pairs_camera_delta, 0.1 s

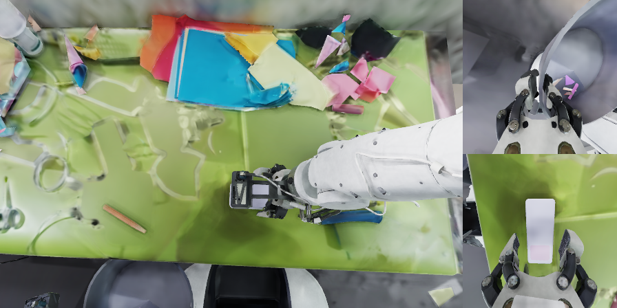R 66 93 712, -46 24 85, 4 -96 29, 83. L -334 395 757, 18 -14 97, 91 -36 -22, 8. Camera 752, -4 -29 -96

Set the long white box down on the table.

R: position x=+18 y=-13 z=-44 rotation rx=+0.1 ry=+0.1 rz=+0.1 grip=+1 | L: position x=-52 y=+44 z=-13 rotation rx=-0.7 ry=-0.8 rz=+0.4 grip=-8
